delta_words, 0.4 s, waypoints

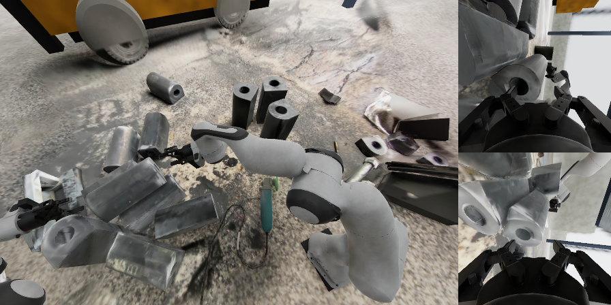R -313 677 345, -93 28 -23, -27 -96 -6, 85. L -659 679 136, 85 22 48, 16 -97 18, 85. Camera 911, 0 87 50, 100 1 0

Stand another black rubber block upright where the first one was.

R left 17 down 3 near 4 tipleft 1 open 1 L right 0 tipaway 0
